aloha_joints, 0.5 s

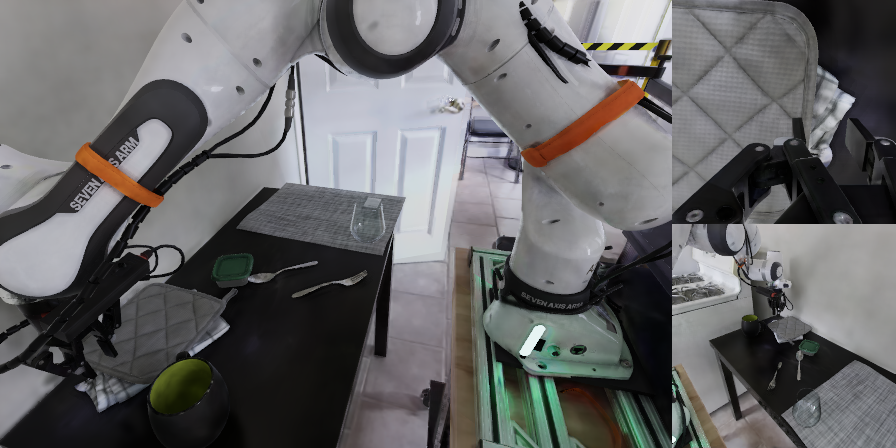R joints 15 46 11 -83 -12 128 29, 663 295 79, 1 0 -100, -2 100 0, 37. Camera 182 496 534, 28 -80 -53, -95 -30 -4
[0.265, 0.806, 0.199, -1.440, -0.201, 2.233, 0.502, 0.41]

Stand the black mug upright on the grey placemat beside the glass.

[0.197, 0.518, 0.289, -1.796, -0.094, 2.334, 0.502, 0.45]
